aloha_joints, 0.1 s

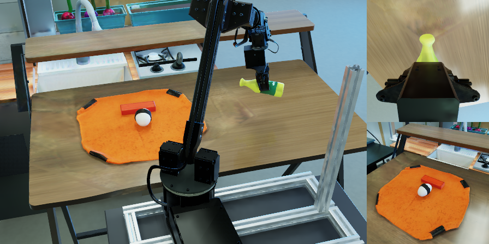R joints -37 32 -10 -9 65 -102, 309 -274 90, -11 -16 -98, 92 -39 -4, 30. Camera -570 167 661, 79 -22 -58, -26 -96 0
[-0.647, 0.562, -0.183, -0.160, 1.141, -1.774, 0.54]

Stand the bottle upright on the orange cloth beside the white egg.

[-0.596, 0.450, -0.073, 0.070, 1.213, -1.880, 0.35]
